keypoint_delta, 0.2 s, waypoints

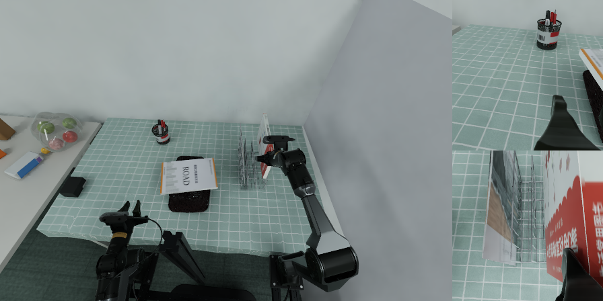R 197 616 452, -2 78 62, 100 2 2, 15. L -348 734 300, -8 24 97, 100 1 8, 33. Camera 904, 2 79 62, 100 -3 0

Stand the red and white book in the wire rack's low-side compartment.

R499504498515500501484500500 L500500500504500500495499500
